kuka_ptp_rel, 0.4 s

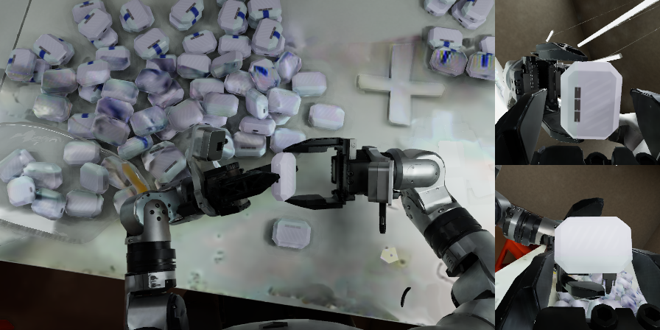R joints -29 -44 41 22 55 -53 69, 230 -52 179, -1 99 16, 90 -6 43, 58. L joints -26 0 8 11 -46 72 -69, 231 -38 185, 5 -86 51, -36 46 81, 65. Camera 83 15 732, 28 -2 -96, -8 -100 0

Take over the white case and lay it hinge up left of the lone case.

R: PTP_REL {A1 -0.12, A2 0.05, A3 0.02, A4 -0.01, A5 0.02, A6 0.05, A7 -0.09}
R: GRIP(17.3)
L: PTP_REL {A1 0.10, A2 -0.25, A3 0.39, A4 -0.48, A5 -0.12, A6 0.37, A7 0.54}
L: GRIP(9.5)
